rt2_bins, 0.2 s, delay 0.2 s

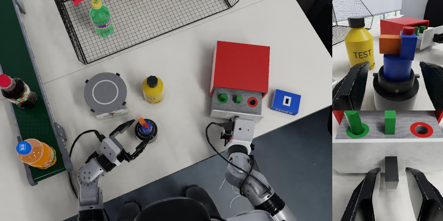R 257 -244 39, 80 -34 -50, -38 -92 1, 29. L 292 21 77, 49 -87 1, -87 -49 0, 57. Camera 78 4 941, 28 -7 -96, -25 -97 0

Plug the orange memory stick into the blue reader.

0 128 130 127 129 129 129 162 128 128 128 127 129 126 207
